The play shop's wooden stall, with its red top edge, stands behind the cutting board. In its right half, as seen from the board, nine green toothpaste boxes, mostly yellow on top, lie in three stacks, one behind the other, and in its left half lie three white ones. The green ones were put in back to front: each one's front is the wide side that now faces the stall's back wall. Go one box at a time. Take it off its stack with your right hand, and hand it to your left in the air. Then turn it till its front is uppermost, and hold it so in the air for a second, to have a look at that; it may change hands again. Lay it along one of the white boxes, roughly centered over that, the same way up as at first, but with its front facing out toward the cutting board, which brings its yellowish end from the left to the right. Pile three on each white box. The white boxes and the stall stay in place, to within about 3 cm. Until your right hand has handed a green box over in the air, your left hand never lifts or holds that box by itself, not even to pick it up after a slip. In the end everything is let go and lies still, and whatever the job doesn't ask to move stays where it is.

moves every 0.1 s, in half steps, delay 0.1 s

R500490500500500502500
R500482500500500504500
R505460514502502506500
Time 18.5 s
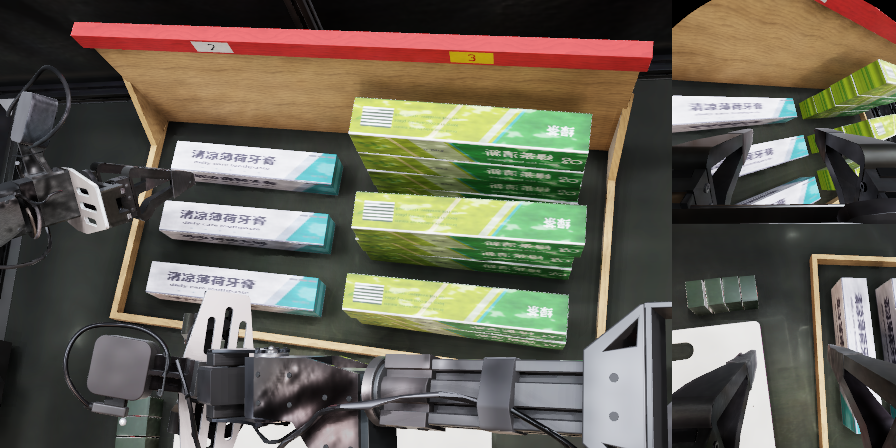C569 R422681271438577515513491599054 L419674323568555549427559535053

R511438527502502508500
R529434559502506506500
R546442590502510500500
R572466621500514492500
R593484636497514484500
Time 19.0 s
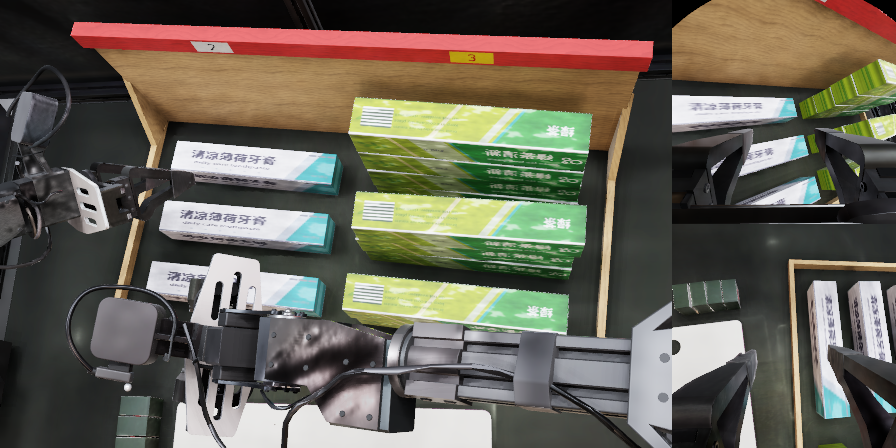C569 R427673280438577518515489598054 L419674322568555549427559535053

R615496641491514480500 L518494493492502496500
R631498640487514481500 L533486486484504495500
R648494627483510483500 L571466471465506490500
R656492617479506487500 L602448455449508486500
R657482597478502495500 L621430432431508491500
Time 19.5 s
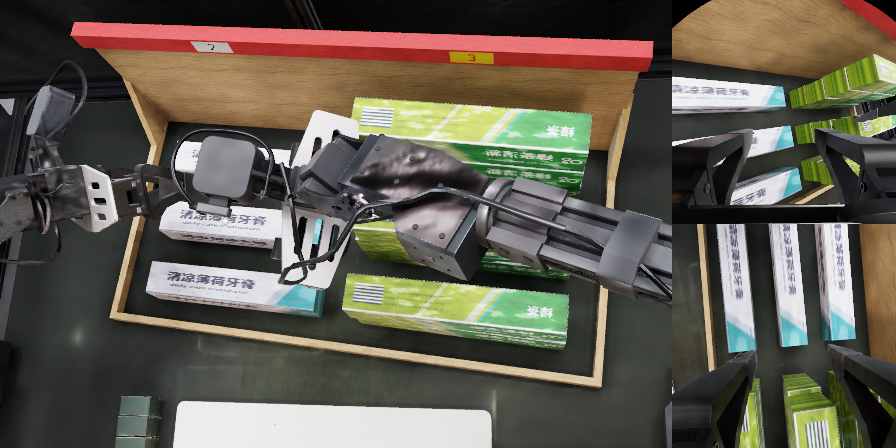C569 R454673310452586516519493598054 L426673319570560538430567524053

R658476578476500503500 L624420418422508500500
R649466557479498513500 L604410409419502516500
R640458547481496521500 L584404406417496530500
R626450536487494529500 L548402414428484546500
R613446527492494532500 L520402423439476555500
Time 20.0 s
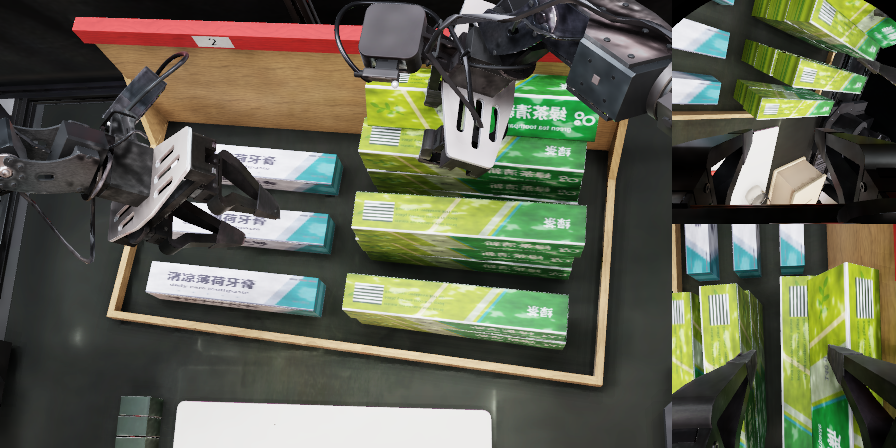C569 R487667326447585501514507599054 L448659301562578496423559477053

R595442517500494536500 L491406438455466560500
R583440512504494538500 L474412453467462560500
R570444509508496534500 L464422468482462551500
R558448507510498532500 L461430476490466545500
R542458504509498526500 L471448485495476528500
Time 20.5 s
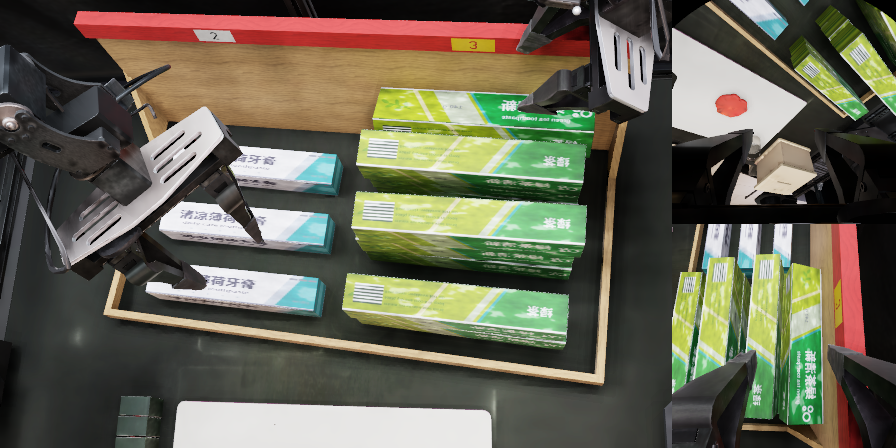C569 R508655331428570501506505600054 L445644290526595481421509440053

R532466502509500520500 L479460489499486516500
R518480501505500512500 L492472494500494504500
R510490502500500508500 L496478494
R502496500 L500482494
L500480496
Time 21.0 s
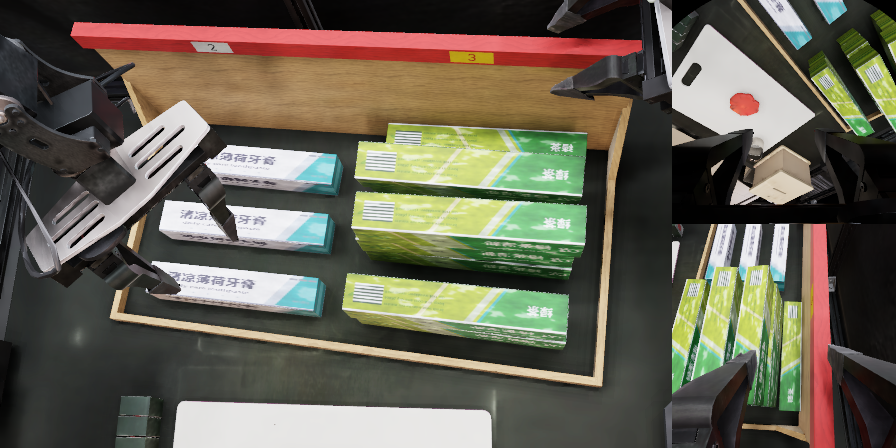C569 R513650331422563504505500600054 L441640289516597481426499433053

L500480496
L500480496
L500486494
L500490494
L500490496
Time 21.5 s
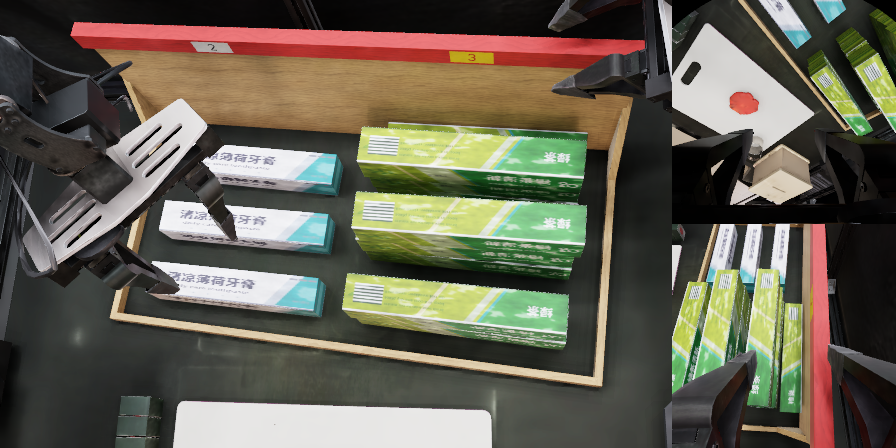C569 R513649332421561504505500600054 L442639288517597481426500433053

L498490500
L498492500
L498494500
L498494500
L498494500
hold
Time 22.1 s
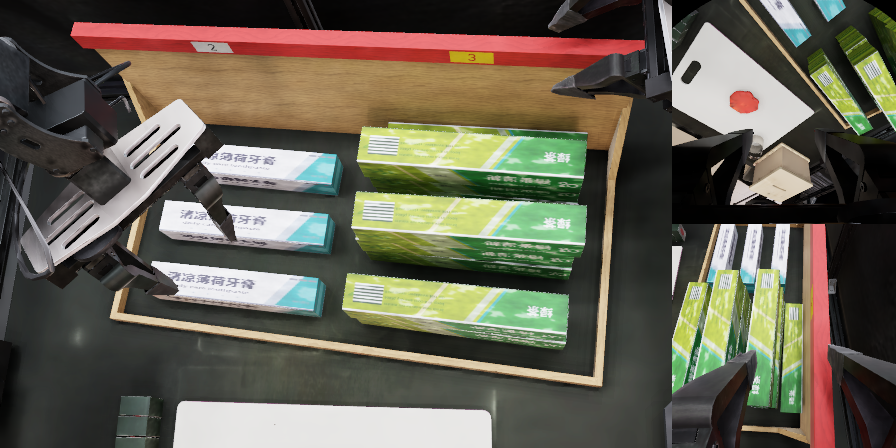C569 R513649332421561503505501600054 L442638288517597481426500433053

hold
hold
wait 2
R493508486500502496500
R485516471500504494500
R465532438499504486500
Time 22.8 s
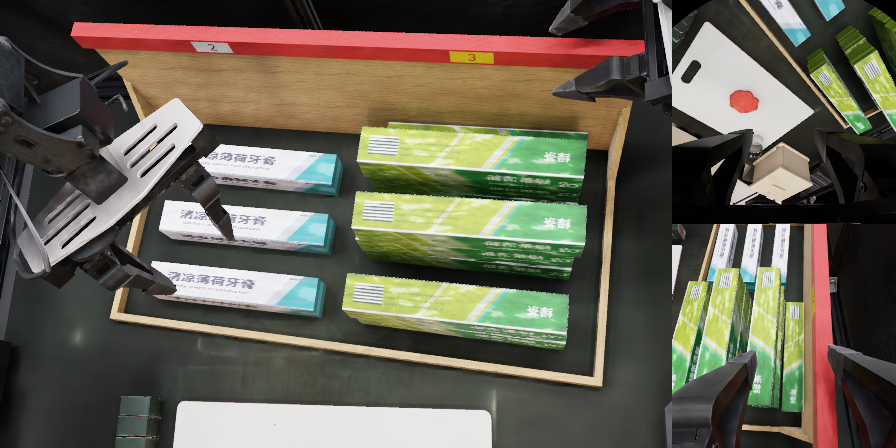C569 R513650331422562504506501600054 L441638288518597481426500433053

R450544412499504478500
R441556399501504474500
R443564397501504472500
R458564418501504476500
R471562439501502478500
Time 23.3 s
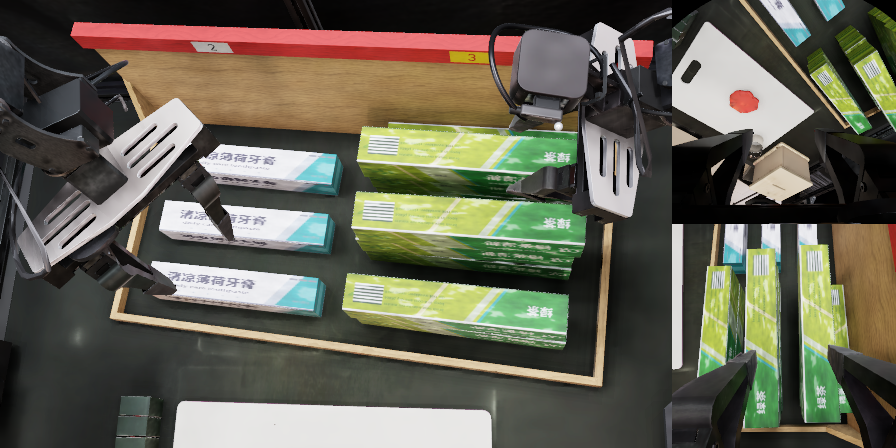C569 R502661312433574506511502599054 L441638288518597481426500433053

R487546471501502486500
R496534490502500490500
R500520498
R500512500
R498506498
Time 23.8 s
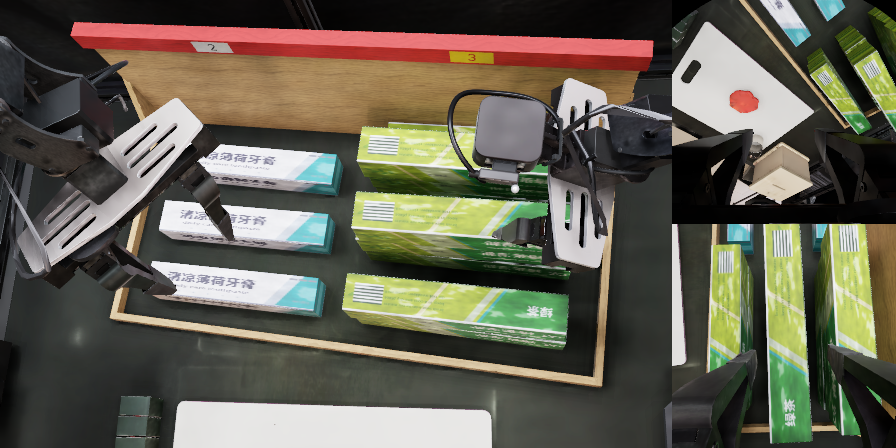C569 R500669306439579507512500599054 L441638288518597481426500433053

R498504498
R498504498
R498502498
hold
hold
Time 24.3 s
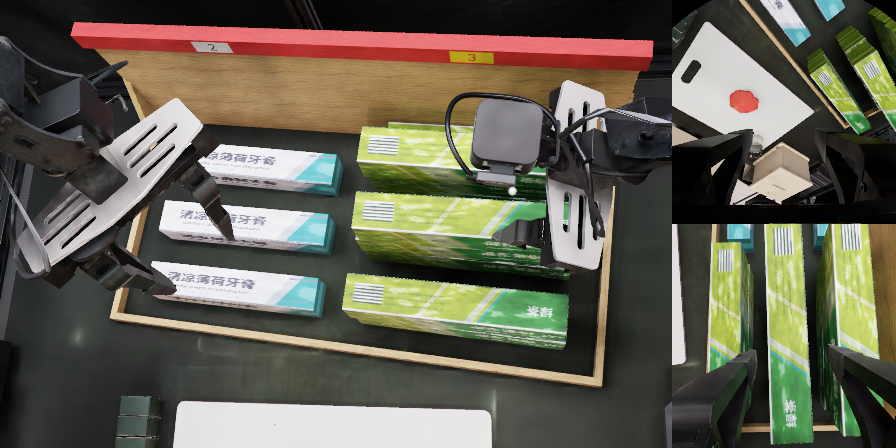C569 R500669306440580507512500599054 L441638288518597481426500433053

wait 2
R500500498
hold
R500504496500502502500
R500504494
R500514494
R500522496
R500534498
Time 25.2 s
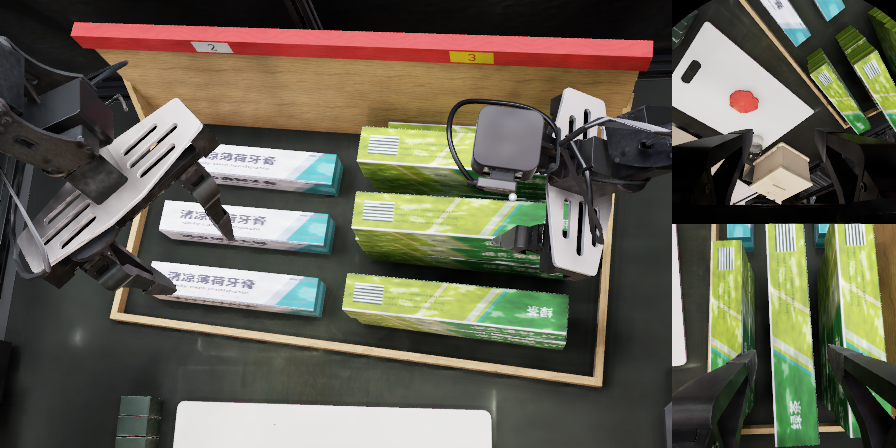C569 R500671305439579507513501599054 L441638288518597481426500433053

R500542500
R500544500
R500544500
R502538500
R500530500
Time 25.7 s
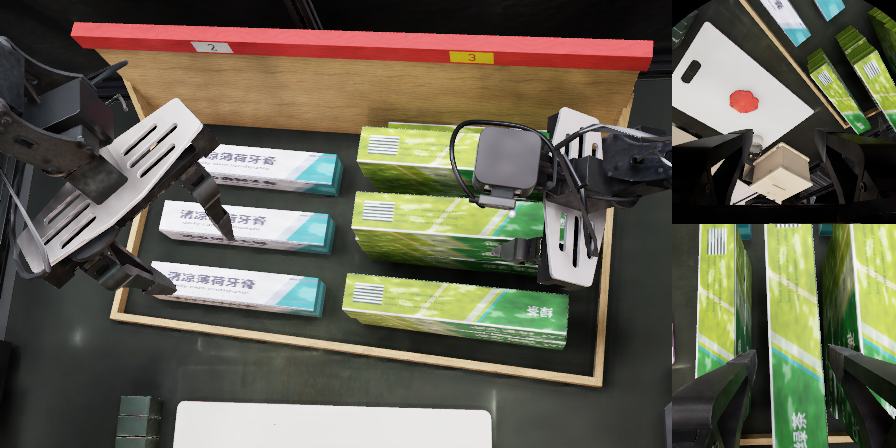C569 R500680305439579507513500599054 L441638288518597481426500433053

R500518500
R502508500
R502504498
hold
hold
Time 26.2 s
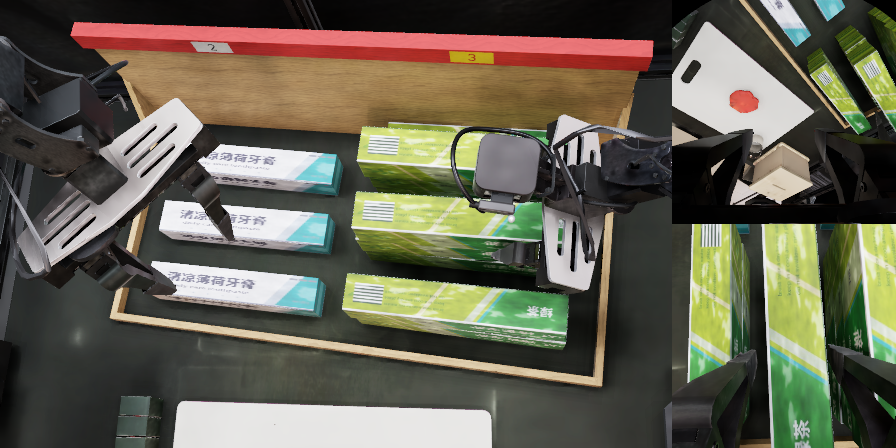C569 R500683305439579508513501599054 L441638288518597481426500433053

hold
hold
hold
hold
hold
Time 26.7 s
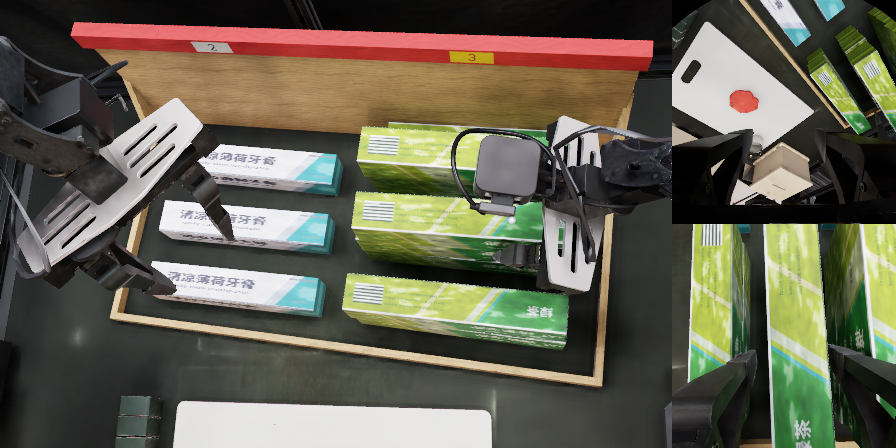C569 R500683305439579507513501599054 L441638288518597481426500433053

R500500502500500500471
R500500500500500500471
R500500500500500500482
R500500500500500500490
R500500500500500500491
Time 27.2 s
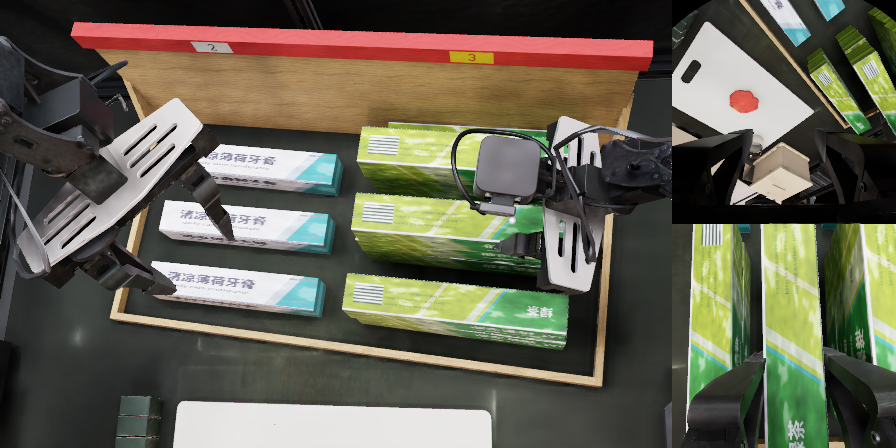C569 R500683305439579507513501599034 L441638288518597481426500433053

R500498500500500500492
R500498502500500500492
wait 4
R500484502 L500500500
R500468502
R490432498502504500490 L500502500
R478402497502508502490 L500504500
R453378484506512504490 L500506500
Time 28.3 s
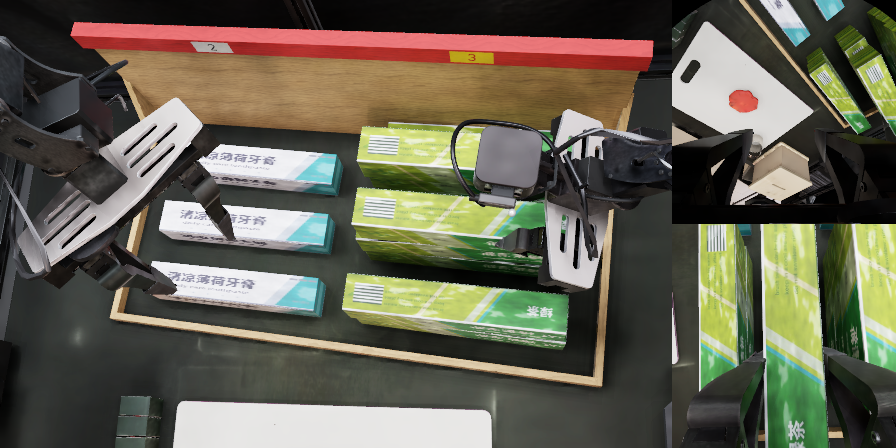C569 R500677305440580508516503599035 L442638288518597482426501433053

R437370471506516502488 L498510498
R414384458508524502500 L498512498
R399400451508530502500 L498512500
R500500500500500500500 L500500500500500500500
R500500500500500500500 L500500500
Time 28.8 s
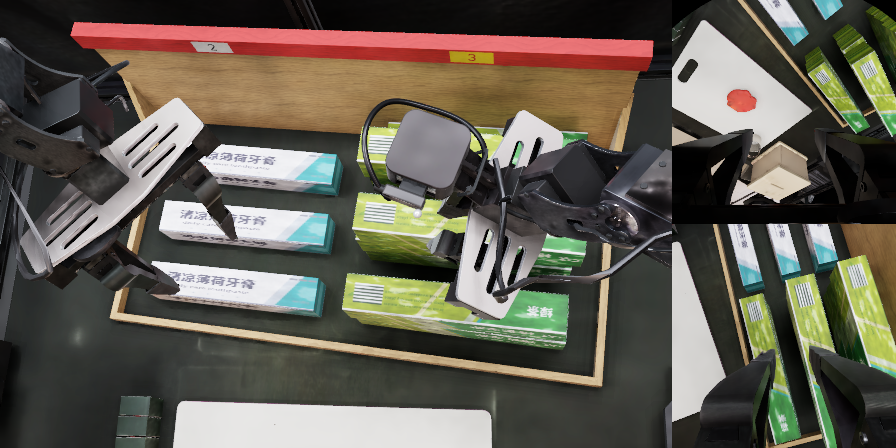C569 R486656296443580517532503595025 L442638288519596482426502432053

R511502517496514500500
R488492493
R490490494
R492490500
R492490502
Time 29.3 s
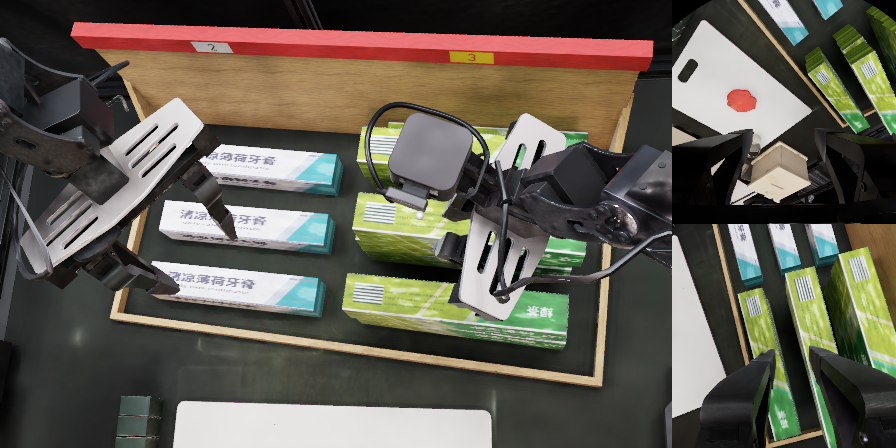C569 R488658297445582517535504594025 L442638288519596482426502432053

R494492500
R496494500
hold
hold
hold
